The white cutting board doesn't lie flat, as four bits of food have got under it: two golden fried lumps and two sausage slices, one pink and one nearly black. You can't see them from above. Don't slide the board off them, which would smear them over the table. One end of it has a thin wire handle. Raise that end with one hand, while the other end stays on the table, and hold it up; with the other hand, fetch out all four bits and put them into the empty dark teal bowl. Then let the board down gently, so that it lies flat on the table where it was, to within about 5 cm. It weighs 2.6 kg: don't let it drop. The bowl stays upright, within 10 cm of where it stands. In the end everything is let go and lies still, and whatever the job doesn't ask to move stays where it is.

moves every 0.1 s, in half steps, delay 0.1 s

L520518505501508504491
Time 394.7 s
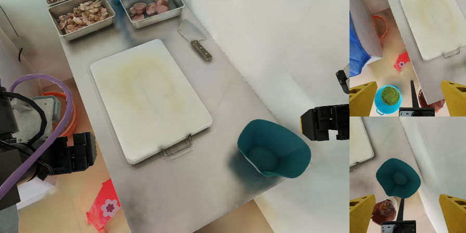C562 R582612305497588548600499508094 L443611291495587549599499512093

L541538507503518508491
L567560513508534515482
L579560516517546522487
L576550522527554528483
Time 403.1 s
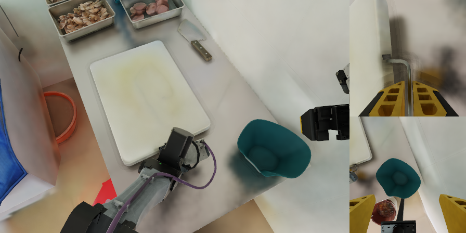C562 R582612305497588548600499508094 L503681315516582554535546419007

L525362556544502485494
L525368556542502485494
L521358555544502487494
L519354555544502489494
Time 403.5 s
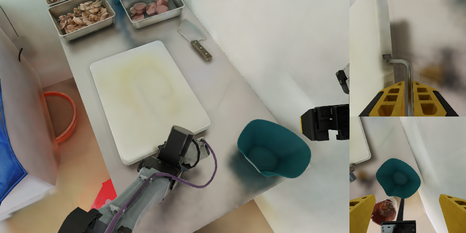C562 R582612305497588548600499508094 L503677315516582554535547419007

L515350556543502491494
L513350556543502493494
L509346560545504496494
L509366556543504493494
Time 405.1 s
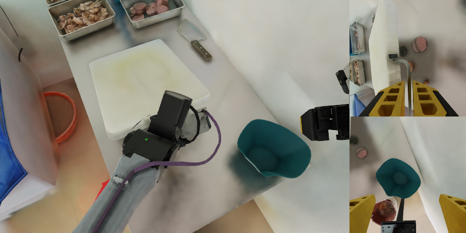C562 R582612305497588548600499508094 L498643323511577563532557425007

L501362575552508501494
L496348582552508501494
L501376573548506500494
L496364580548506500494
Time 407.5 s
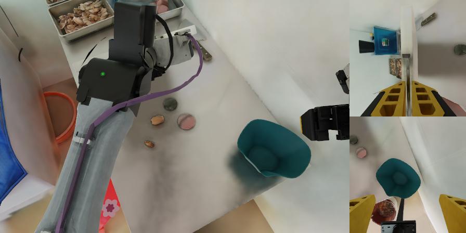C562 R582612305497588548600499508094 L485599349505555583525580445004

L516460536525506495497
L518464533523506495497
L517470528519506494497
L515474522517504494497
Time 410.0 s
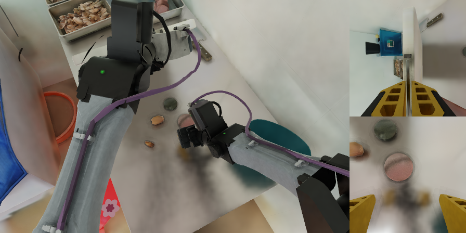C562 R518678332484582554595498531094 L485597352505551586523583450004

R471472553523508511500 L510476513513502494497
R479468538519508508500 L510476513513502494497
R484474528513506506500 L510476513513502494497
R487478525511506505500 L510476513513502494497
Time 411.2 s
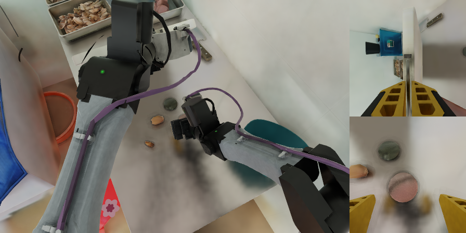C562 R514676339482576563596500527094 L485597352505551586523583450004

R495514507 L510476513513502494497
R488526517 L510476513513502494497
R483534522 L510476513513502494497
R481532524 L510476513513502494497
R483524520 L510476513513502494497
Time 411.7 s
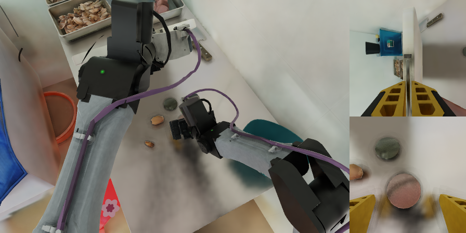C562 R512681341483577562596499527094 L485597352505551586523583450004

R486518518 L510476513513502494497
R491518511 L510476513513502494497
R494520503 L510476513513502494497
R496524498 L510476513513502494497
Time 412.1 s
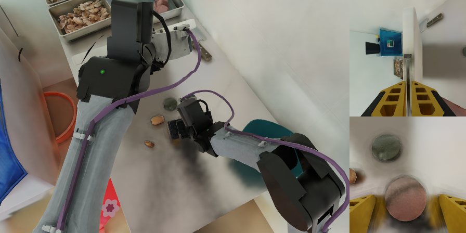C562 R511685344483576562596500527094 L485597352505551586523583450004

R499532490 L510476513513502494497
R504538484 L510476513513502494497
R509544479 L510476513513502494497
R511540479493500495479 L510476513513502494497
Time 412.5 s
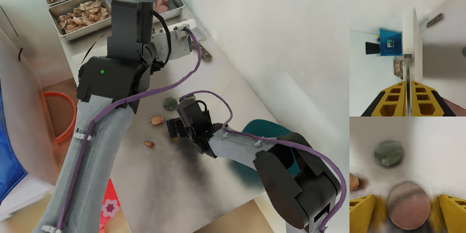C562 R509685345481573566596501527094 L485597352505551586523583450004

R511534479491498495479 L510476513513502494497
R511526479489498495468 L510476513513502494497
R508516481489498495478 L510476513513502494497
R509516479489498495489 L510476513513502494497
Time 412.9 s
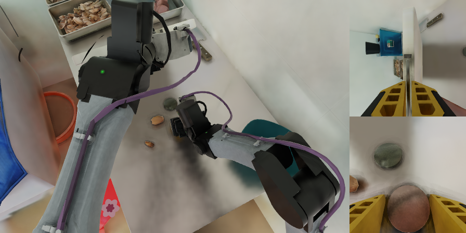C562 R509685346482572567597500526061 L485597352505551586523583450004

R509518479489498495494 L510476513513502494497
R508516481489498495494 L510476513513502494497
R508516481489498495494 L510476513513502494497
R508518481489498495504 L510476513513502494497
R508518481489498495500 L510476513513502494497
R508518481489498495500 L510476513513502494497
R508516481489498495500 L510476513513502494497
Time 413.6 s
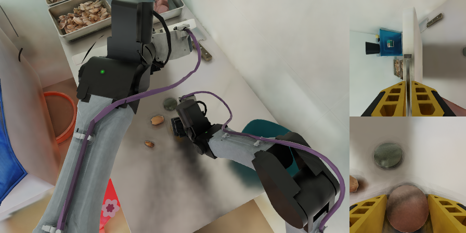C562 R509685346482572567597500526058 L485597352505551586523583450004

R508516481491498495500 L510476513513502494497
R508514483490498497500 L510476513513502494497
R506514483492498497500 L510476513513502494497
R506514485492496497500 L510476513513502494497
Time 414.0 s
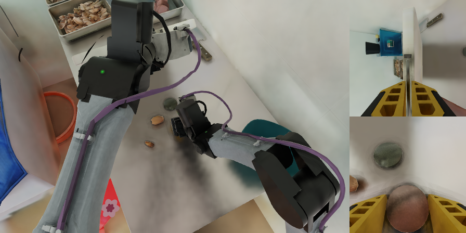C562 R509685346482573566597500526058 L485597352505551586523583450004

R508464483492498497506 L510476513513502494497
R508412483493498495500 L510476513513502494497
R521388480 L510476513513502494497
R523366493505498505500 L510476513513502494497
R536346499515502512500 L510476513513502494497
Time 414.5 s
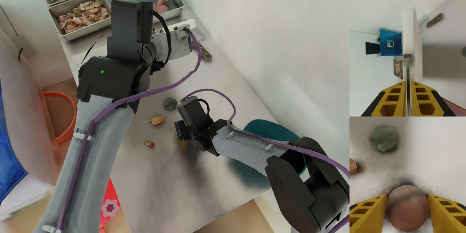C562 R514681338487582556596497527058 L485597352505551586523583450004

R549336498516506514500 L510476513513502494497
R574336491508522513500 L510476513513502494497
R589344479499536510500 L510476513513502494497
R594362472489548511500 L510476513513502494497
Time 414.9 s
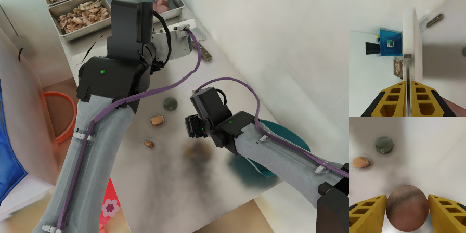C562 R523663332489583554597498523058 L485597352505551586523583450004

R595370468485556510500 L510476513513502494497
R608398457483560508500 L510476513513502494497
R617420448479564507500 L510476513513502494497
R630466444479564505500 L510476513513502494497
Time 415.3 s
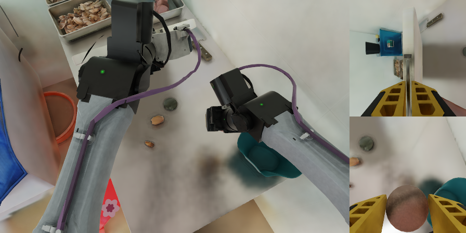C562 R538648324500591542600500499058 L485597352505551586523583450004

R632496448481564506500 L510476513513502494497
R618548461487554506500 L510476513513502494497
R603590471491546507500 L510476513513502494497
R577612496501528508500 L510476513513502494497
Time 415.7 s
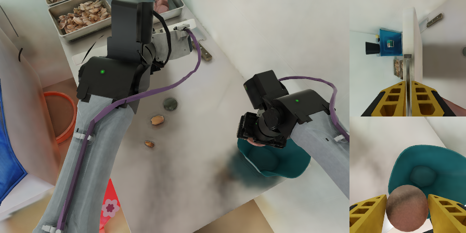C562 R559653312513597521595494469058 L485597352505551586523583450004

R555610529517516508500 L510476513513502494497
R532584563533506510500 L510476513513502494497
R522568581539500509500 L510476513513502494497
R511542588539498507500 L510476513513502494497
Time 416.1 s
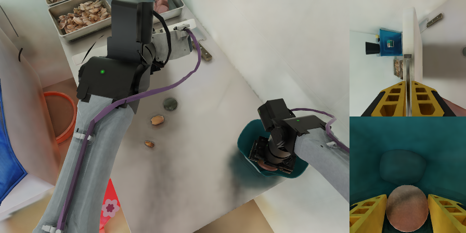C562 R570673302514599507591491459058 L485597352505551586523583450004

R508530584536496505500 L510476513513502494497
R503510575532496502500 L510476513513502494497
R502498567530498502500 L510476513513502494497
R502494561526500501514 L510476513513502494497
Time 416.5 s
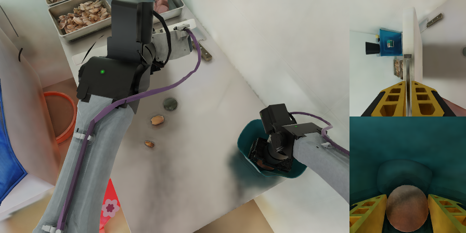C562 R571679306512598513591494459058 L485597352505551586523583450004

R503494557524500501514 L510476513513502494497
R503494553524500501509 L510476513513502494497
R503494553522500501500 L510476513513502494497
R504494549520500501500 L510476513513502494497
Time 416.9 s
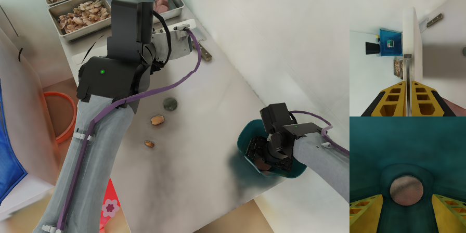C562 R571679308512598515591496459071 L485597352505551586523583450004

R503494541518500500500 L510476513513502494497
R500492534516500500500 L510476513513502494497
R498492528512500502500 L508476513513502494497
R500494518508500501500 L508476513513502494497
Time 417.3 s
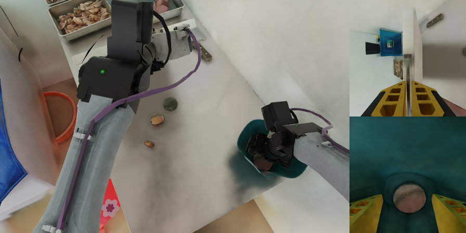C562 R571679311511597521591498459071 L485597352505551586523583450004

R501496510 L508476513513502494497
R501498506 L508476513513502494497
R500498502 L509476511513500494497
L507476511513500496497
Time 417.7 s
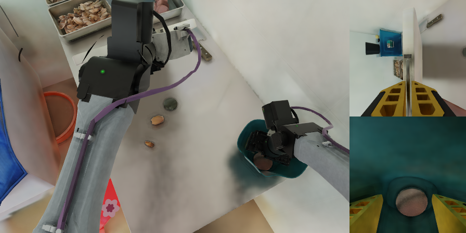C562 R571679313511597523591500459071 L485597352506551586523583450004

L507476511513500496497
R495470495 L507476511513500496497
R491440493 L507476511513500496497
R473388489502500498500 L506476513513500496497
R460346481504498499500 L505476511513500496497
R422336480513494496500 L505476511513500496497
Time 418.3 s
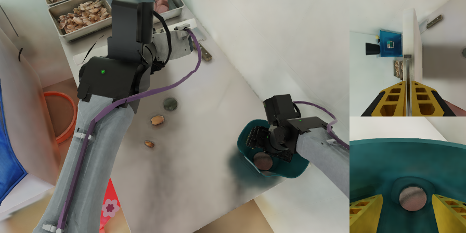C562 R570671315510596525592501460071 L485597352506550586524583450004

R400350477515492492500 L505474511513500496497
R376418492520490486505 L503474510512498498497
R369470518524492483505 L501474510512498498497
R373522550531494482506 L501474508512498498497
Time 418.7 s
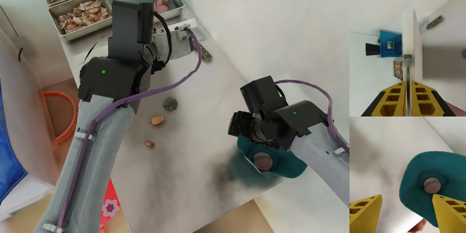C562 R549649316507592538596505472074 L486597352507550586524583450004

R374546585540494483500 L501474508512498498497
R377548613550494486505 L501474510512498498497
R373540631558492491500 L501474508512498498497
R369534643557492495500 L501474508512498498497
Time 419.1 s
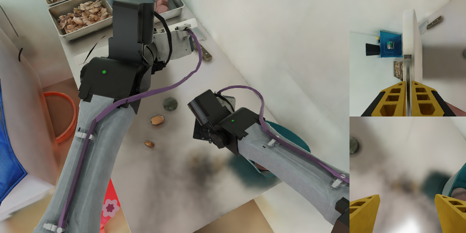C562 R529662325512587548598496481081 L486598353507550586524583450004

R366532648555490499500 L499474508512498498497
R375524641544494500500 L499474508510498497497
R385522631532496500500 L497474508510498497497
R411510602522500501500 L497472508510498497497
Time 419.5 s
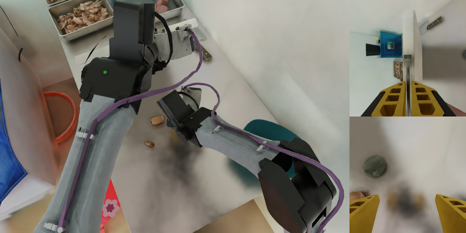C562 R510674345511577563599497486082 L486598353507550586524583450004

R432504574516500500500 L497474508510498497497
R463496536510502497500 L497474508510498497497
R480494514507502495500 L497474508510498497497
R492496497505502495500 L497474508510498497497
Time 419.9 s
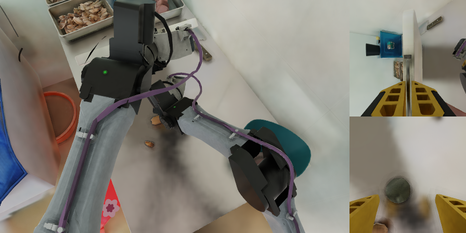C562 R500676358508572569599502487082 L486598353507550586524583450004

R495500493503500492500 L497474508510498497497
R495500493503500494500 L499474508510498497497
R495500493503500494500 L499474508510498497497
R495502493501500494500 L499474508510498497497
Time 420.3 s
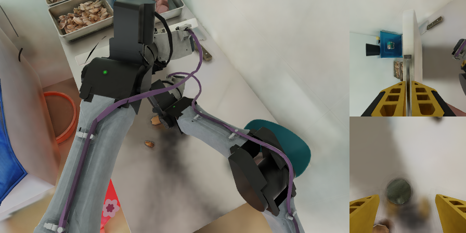C562 R500675358509571569599501486082 L486598353507550586524583450004

R499502496 L499474508510498497497
L499474508510498497497
R504502501 L499474508510498497497
L499474508510500497497
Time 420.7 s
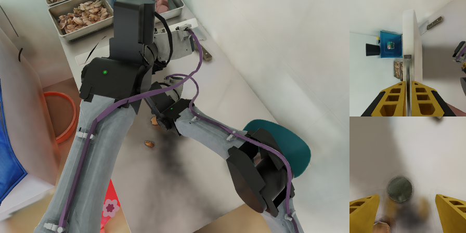C562 R499675357510571570599499487082 L486598353507550586524583450004

L499474508510500497497
L499474508510498497497
L499476508510500497497
L499476508510500497497
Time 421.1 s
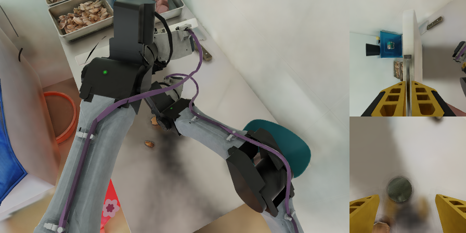C562 R499675357510571570599499487082 L486598353507550586524583450004

L499476508510500497497
R495516511 L499476508510500497497
R489530521 L499476508510500499497
R487540527 L499476508510500499497
R487542525 L499476508510500497497
R487534521 L499476508510500497497
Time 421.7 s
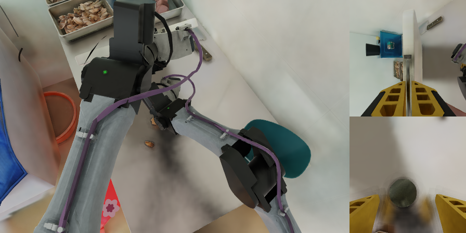C562 R497680359511571569599498487082 L486598353507550586524583450004

R488526517 L499476508510500499497
R491522511 L499476508510500499497
R493522507505500505500 L499476508510500497497
R494530501 L501476506510500499497
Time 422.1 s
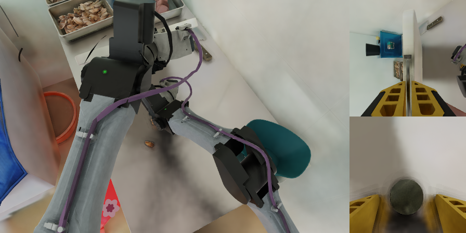C562 R496684361511572569599497487082 L486598353507550586524583450004

R496538498 L501478506510500499497
R501544494 L501478506510500499497
R505548491 L501478508510500499497
R507542491496502499482 L501478508510500497497
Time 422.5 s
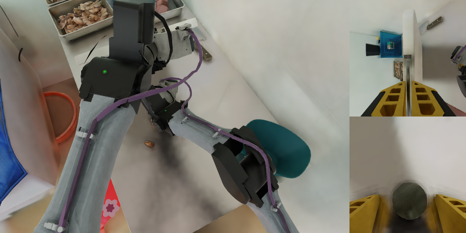C562 R495685362510569572599500487082 L486598353507550586524583450004

R507538489494500497482 L501478508510500497497
R509528491492500497468 L501478508510500499497
R509518493492500497478 L501478506510500499497
R509518491492500497489 L501478506510500497497
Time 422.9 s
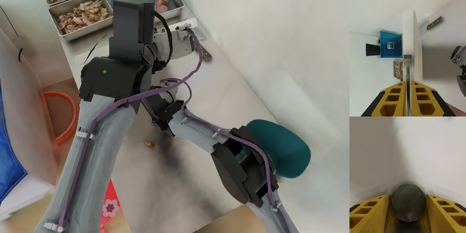C562 R495685363510568572599501486052 L486598353507550586524583450004

R507520491492500497494 L501478508510500497497
R505520491492500499494 L501478508510500497497
R505520491492500499494 L501478506510500497497
R505520491492500499504 L501478506510500497497
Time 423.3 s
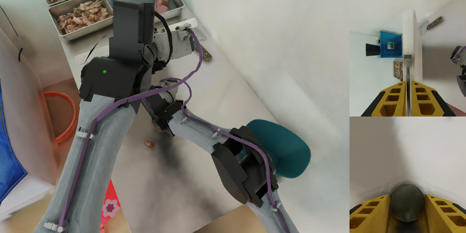C562 R495685363510569572599500486049 L486598353507550586524583450004

R505520493492500499500 L501478508510500497497
R505518493494500499500 L503478506510500497497
R503518490494498499500 L503478506510500497497
R501518490494498499500 L503478508510500497497
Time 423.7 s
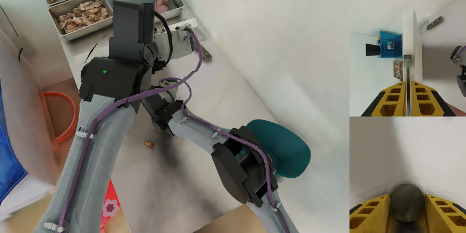C562 R495685363510569572599500486049 L486598353507550586524583450004

R503518490494498499500 L501478508510500497497
R503518492494498499500 L501478508510500497497
R501518492 L501478508510500499497
R501466490494498499506 L503478508510500499497
R499414490 L503478508510500497497
R520402468 L501478508510498497497
R539394450 L501478508510498497497
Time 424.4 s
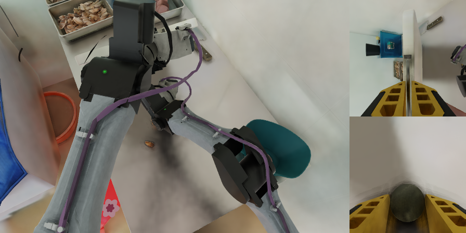C562 R496685361512572568599496487049 L486598353507550586524583450004

R563378429507500507500 L501478508510500499497
R575362421513502512500 L501478508510500499497
R579346421512506520500 L501478508510500497497
R580340425509512525500 L501478508510500497497
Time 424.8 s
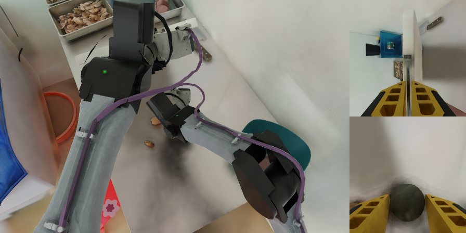C562 R509679345517577561599488488050 L486598353507550586524583450004

R588342424498518528500 L501478508510500497497
R601354416489524525500 L501478508510500497497
R613370407477526521500 L501480508510500497497
R618382398469526520500 L501478508510500497497
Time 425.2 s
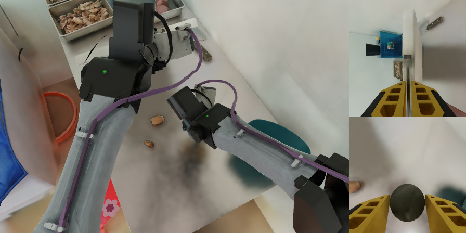C562 R523660333514582556598496480050 L486598353507550586524583450004

R628396393465526518500 L501478508510500497497
R634398394465524518500 L503480508510500497497
R641428409471522519500 L503480508510500497497
R643460419475520519500 L503480508510500497497
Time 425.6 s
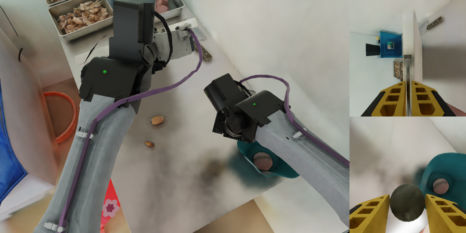C562 R544649319517592535594496466050 L486598353507550586524583450004

R624530447484510516500 L501480508510500497497
R599590466489502511500 L501480508510500499497
R559616495499492510500 L503480508510500499497
R532608534517488510500 L503480508510500497497
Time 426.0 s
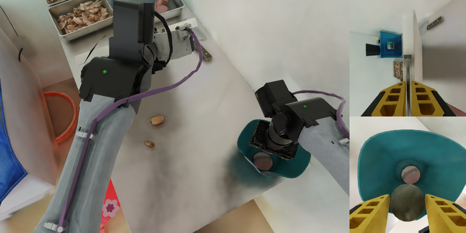C562 R567659306517598513589491455050 L486598353507550586524583450004

R515578560529488510500 L501480508510498497497
R509564570531490508500 L501480508510500497497
R504534567531492506500 L501480508510500499497
R500514561530494506500 L501480508510500499497
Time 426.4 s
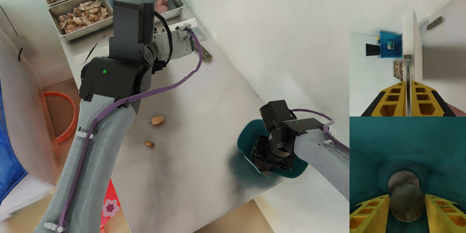C562 R572677306514598511590492458050 L486598353507550586524583450004

R497492552528496504500 L501480508510500497497
R496484544524496503500 L501480508510500497497
R497482538522496503514 L501480508510500497497
R498482532520496503514 L503480508510500497497
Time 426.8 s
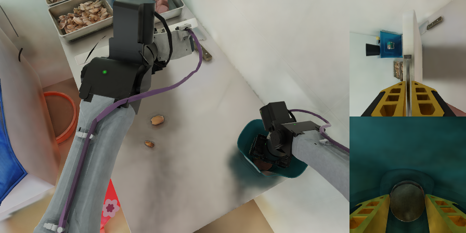C562 R572680309513598516591495458051 L486598353507550586524583450004

R498482528518498502509 L503480510510500497497
R498482528518498502500 L503478510510500497497
R499482524516498502500 L501478510510498497497
R499482520514498502500 L503478510510498497497
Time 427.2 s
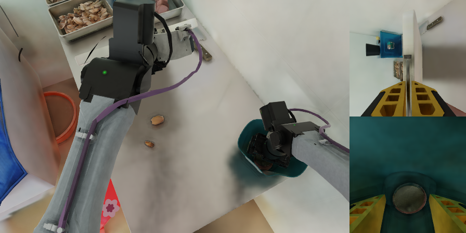C562 R571680311512598518591496459062 L486598353507550586524583450004

R500482514510500501500 L501478510510500497497
R501484510508500501500 L501478510510500499497
R499490504 L501478510510500499497
R500494502 L503478510510500497497
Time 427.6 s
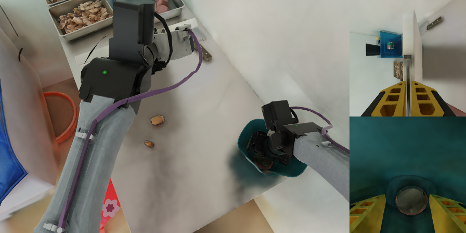C562 R572678313511597523591499459062 L486598353507550586524583450004

L501478510510498497497
L501478510510498497497
L501478510510500499497
L501478510510500499497
R496470501 L501478510510500497497
R493440505 L501478510510500497497
R470392510502494502500 L503478510510500497497
R453360508502490502500 L503480510510500497497
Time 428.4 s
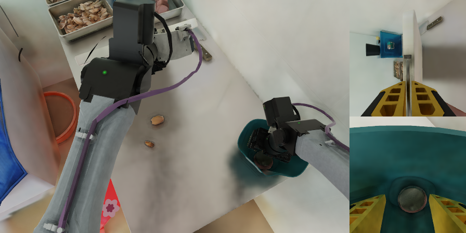C562 R571673315511596525591500459062 L486598353507550586524583450004

R418368496506472503500 L503478510510500497497
R391394482506454503500 L501478510510500497497
R381442469504442501500 L503480510510500497497
R382468473508436501500 L503478510510500497497
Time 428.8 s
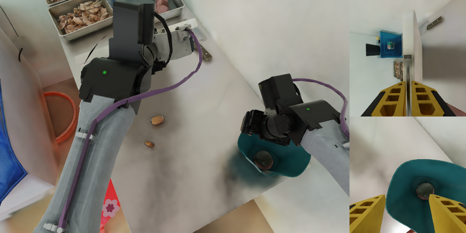C562 R558652319504593536597506475062 L486598353507550586524583450004

R387488484514434502500 L503478508510500497497
R386494494520432503500 L503478510510500497497
R385508502524432505500 L503480510510500499497
R382516507527430507500 L503480510510500499497
